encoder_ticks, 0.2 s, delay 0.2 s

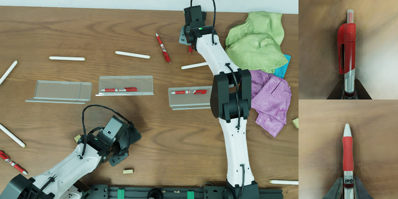R joints 13 154 130 -35 13 19, 624 -148 17, 55 -11 -83, -18 -98 1, 11. L joints -34 73 23 -27 6 21, 160 127 16, 14 -20 -97, -81 -59 0, 11. Camera 37 40 930, 32 -2 -95, 1 -100 2
2198,3802,3530,1650,2199,2263,11,1657,2883,2307,1744,2120,2285,11

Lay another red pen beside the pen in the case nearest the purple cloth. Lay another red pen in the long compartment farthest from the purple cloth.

2188,3726,3542,1566,2164,2213,0,1692,2781,2429,1546,2110,2231,0
